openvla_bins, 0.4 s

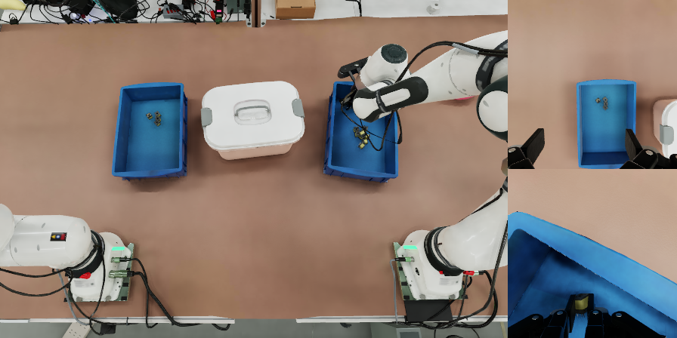R 367 -243 1166, -3 20 98, 92 -38 11, 18. L -451 -416 761, 5 31 95, 100 -6 -3, 90. Camera 1040, -1 -35 -94

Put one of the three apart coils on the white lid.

123 118 94 128 125 120 0 128 128 128 128 128 128 255
